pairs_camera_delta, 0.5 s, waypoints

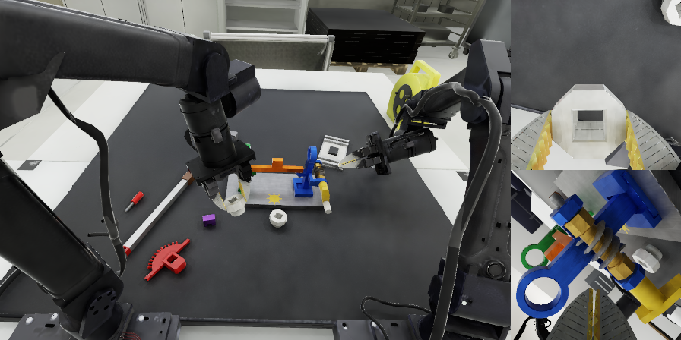R 216 -15 663, -93 28 23, 28 96 -5, 0. L -40 52 489, 20 80 56, 87 -42 28, 37. Camera 522, 4 -76 -65

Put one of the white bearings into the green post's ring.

R: position x=-10 y=-4 z=+1 rotation rx=-31.0 ry=+5.4 rz=+10.8 | L: position x=+20 y=-63 z=+25 rotation rx=-17.3 ry=-4.6 rz=-27.7 grip=-37
